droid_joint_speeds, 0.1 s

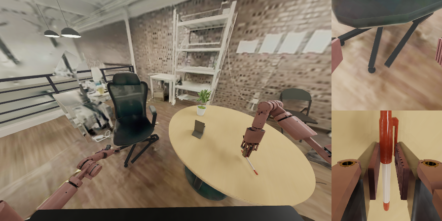R joints -61 32 88 -85 69 123 18, 417 -529 52, -18 0 -98, -4 -100 0, 14. L joints -82 -98 95 -100 20 43 -26, 589 444 -107, 76 1 -65, 0 -100 -2, 81. Torso joints 0. Base. Camera 54 1 611, 86 -1 -52, -1 -100 0

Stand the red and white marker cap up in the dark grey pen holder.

[-0.01, -0.15, 0.24, -0.52, 0.21, -0.11, 0.01, 1.00, 0.00, 0.00, 0.00, 0.00, 0.00, 0.00, 0.00, 0.01, 0.000, 0.000, 0.000, 0.00]
